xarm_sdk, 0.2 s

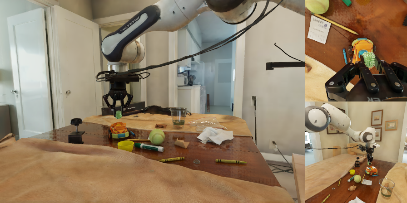R 772 7 114, 1 1 -100, 57 82 2, 29. Camera 187 530 250, 59 -80 -11, -80 -59 -2
arm.set_servo_cartesian([771.9, 6.8, 114.1, 179.0, -0.1, 145.6])
arm.set_gripper_position(280)

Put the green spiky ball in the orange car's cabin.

arm.set_servo_cartesian([779.7, -2.1, 112.8, 180.1, 0.1, 146.8])
arm.set_gripper_position(1)
